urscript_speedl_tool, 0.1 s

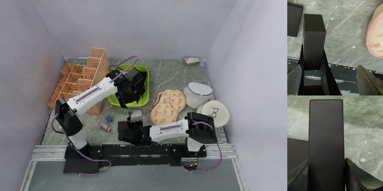R -29 860 341, -22 45 87, 97 3 23, 30. L -39 761 404, 9 97 21, 90 -17 41, 58. Camera 957, 3 85 52, 100 -4 0

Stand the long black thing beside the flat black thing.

speedl(in_tool([-0.071, 0.089, 0.005, -0.45, -0.16, 0.13]), a=5) # right
rq_move(255) # right
speedl(in_tool([0.030, 0.017, -0.111, -0.18, 0.07, -0.01]), a=5) # left
rq_move(91) # left
